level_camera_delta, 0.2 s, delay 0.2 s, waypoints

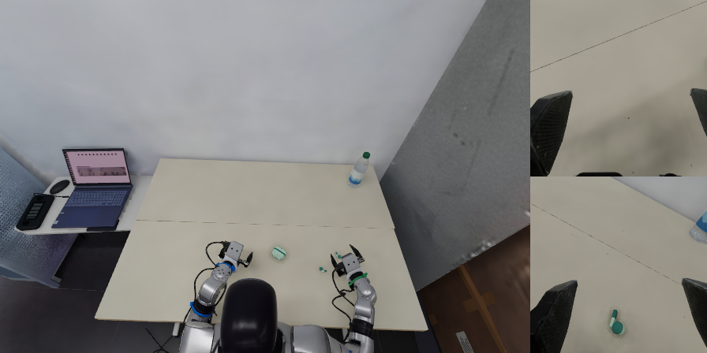R 309 905 389, -22 29 93, 88 -34 32, 74. L -77 926 408, 35 47 81, 89 10 -44, 82. Camera 1008, 1 76 65, 100 -2 0

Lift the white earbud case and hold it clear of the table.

R480493489498480493499 L569513494492512501500
